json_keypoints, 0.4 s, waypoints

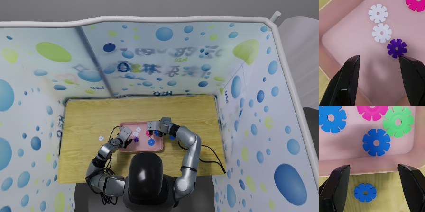R 294 -39 65, -2 14 -99, 100 -3 -2, 50. L 248 144 67, 45 -33 -83, -60 -80 -1, 40. Camera 44 -23 1134, 36 0 -93, 4 -100 2
{"right": {"points": [296.1, -55.9, 183.8, 259.4, -37.9, 65.7, 329.0, -39.7, 64.3]}, "left": {"points": [194.5, 183.6, 167.3, 229.8, 120.2, 67.2, 266.1, 168.1, 67.7]}}

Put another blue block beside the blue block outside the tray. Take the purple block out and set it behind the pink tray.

{"right": {"points": [302.0, -45.0, 184.6, 265.3, -26.2, 66.6, 335.1, -23.3, 66.1]}, "left": {"points": [190.6, 145.8, 166.2, 231.4, 83.8, 67.2, 264.0, 134.0, 67.4]}}
